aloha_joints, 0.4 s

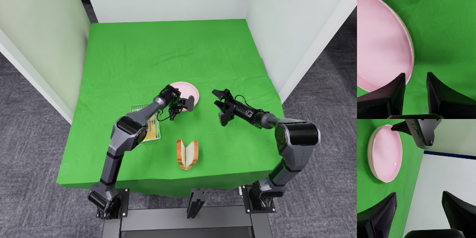R joints 0 100 -41 -56 -52 -67, 415 -167 193, 73 64 -26, 12 25 96, 64. L joints -34 133 -108 10 53 60, 450 19 68, 32 -7 -94, -92 20 -33, 29. Camera -140 28 933, 52 -2 -86, -5 -100 -1
[-0.598, 2.324, -1.888, 0.172, 0.926, 1.053, 0.29, 0.006, 1.740, -0.721, -0.972, -0.910, -1.166, 0.64]

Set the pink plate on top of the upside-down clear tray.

[-0.606, 2.333, -1.901, 0.178, 0.919, 1.070, 0.30, 0.006, 1.740, -0.721, -0.972, -0.910, -1.166, 0.64]
